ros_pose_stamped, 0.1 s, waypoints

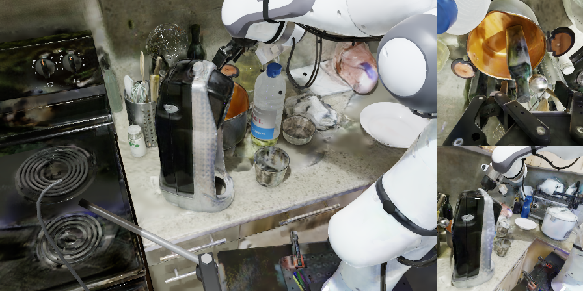R 548 222 301, 33 33 -89, -68 74 2, 72. Camera -357 369 888, 71 -10 -70, -14 -99 1
pose: {position: {x: 0.5485, y: 0.2220, z: 0.3007}, orientation: {x: -0.350, y: 0.906, z: 0.098, w: 0.218}}
gripper: {position: 0.0716}

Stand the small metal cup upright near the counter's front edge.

pose: {position: {x: 0.5191, y: 0.2028, z: 0.2944}, orientation: {x: -0.347, y: 0.908, z: 0.096, w: 0.216}}
gripper: {position: 0.0672}
